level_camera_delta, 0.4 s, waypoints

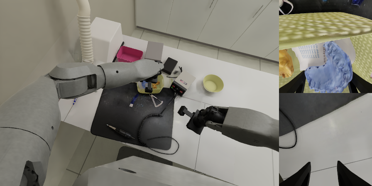R 280 737 146, -8 100 5, 58 0 81, 40. L 52 821 457, -21 96 18, -98 -22 4, 61. Base. Head 14 66. Camera 878, 1 91 41, 100 -1 0

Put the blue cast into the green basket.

R500500500500500500501 L500510500500500500460 B500500500
